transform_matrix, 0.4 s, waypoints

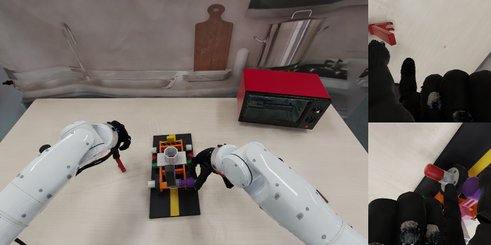R 394 -46 93, -46 47 -75, -88 -9 47, 35, tips -12 -131 195, -3 -180 191, -4 -127 90, 6 -125 86, 10 -127 69. L 509 236 99, -19 23 -96, 97 -13 -22, 25, tips -24 141 189, -19 169 181, -11 134 94, -1 132 79, 10 126 67. Camera 93 -15 699, 68 1 -73, 0 -100 -2
right matrix: -0.154 -0.876 -0.457 0.394 -0.877 -0.092 0.472 -0.046 -0.455 0.473 -0.754 0.093; gripper: 0.035; thumb: -0.012 -0.131 0.195; index: -0.003 -0.180 0.191; middle: -0.004 -0.127 0.090; ring: 0.006 -0.125 0.086; little: 0.010 -0.127 0.069
left matrix: 0.176 0.967 -0.185 0.509 0.965 -0.132 0.228 0.236 0.196 -0.219 -0.956 0.099; gripper: 0.025; thumb: -0.024 0.141 0.189; index: -0.019 0.169 0.181; middle: -0.011 0.134 0.094; ring: -0.001 0.132 0.079; little: 0.010 0.126 0.067

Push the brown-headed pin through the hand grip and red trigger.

right matrix: -0.154 -0.876 -0.458 0.394 -0.877 -0.092 0.472 -0.046 -0.455 0.474 -0.754 0.093; gripper: 0.037; thumb: -0.011 -0.131 0.195; index: -0.003 -0.179 0.191
left matrix: 0.532 0.844 -0.064 0.501 0.845 -0.525 0.104 0.242 0.054 -0.109 -0.993 0.108; gripper: 0.027; thumb: -0.023 0.141 0.189
